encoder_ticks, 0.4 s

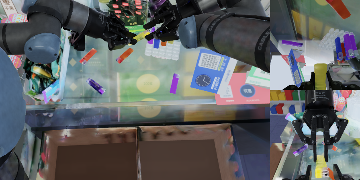R joints -76 -115 -105 -35 144 287, 576 -75 177, -5 82 -57, 100 6 0, 40. L joints -88 -113 -110 -45 35 267, 571 -25 150, 5 -82 -57, 100 7 0, 21. Camera 75 -6 751, 46 -3 -89, -4 -100 1
1186,737,850,1648,3683,5319,40,1052,762,797,1535,2444,5086,21

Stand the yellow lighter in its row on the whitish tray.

1190,738,848,1650,3678,5323,0,1052,762,796,1535,2444,5086,40
